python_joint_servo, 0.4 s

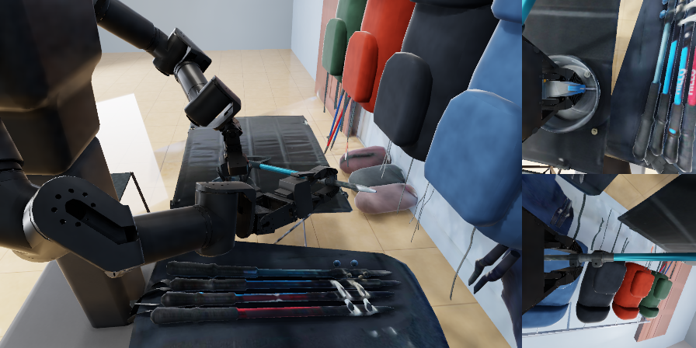R joints -34 -31 65 -75 61 17 -17, 606 -63 201, 85 53 -2, -16 30 94, 29. L joints -50 33 -85 -101 5 70 -42, 371 123 17, 2 -5 -100, -99 -11 -1, 18. Camera 384 -659 627, 7 83 -56, 100 -8 0
right.servo_j([-0.597, -0.542, 1.133, -1.305, 1.070, 0.294, -0.293])
right.gripper.move(0.029)
left.servo_j([-0.869, 0.581, -1.489, -1.757, 0.089, 1.223, -0.725])
left.gripper.move(0.018)

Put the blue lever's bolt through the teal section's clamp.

right.gripper.move(0.000)
left.servo_j([-0.908, 0.616, -1.486, -1.853, 0.098, 1.289, -0.760])
left.gripper.move(0.000)
